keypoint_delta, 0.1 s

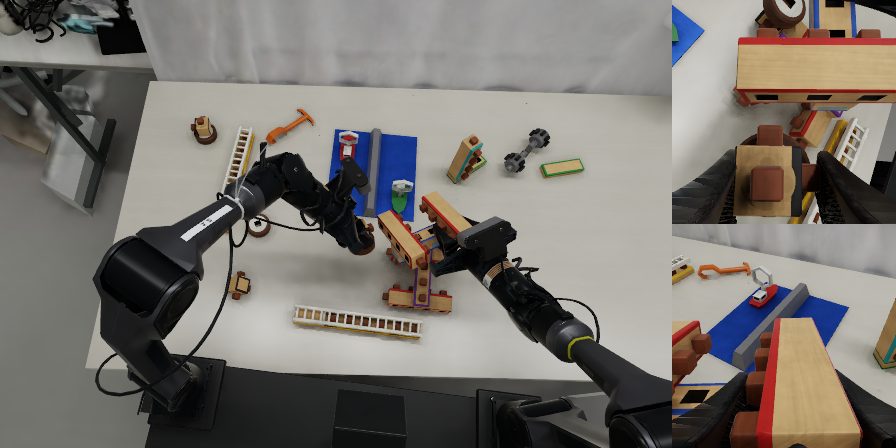R 223 778 330, -39 44 81, 90 1 43, 43. L 59 786 320, 60 79 -11, 37 -39 -84, 42. Camera 950, 2 92 39, 100 -2 0

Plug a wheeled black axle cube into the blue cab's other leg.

R500498499536497518459497482 L503503501484516535516483463
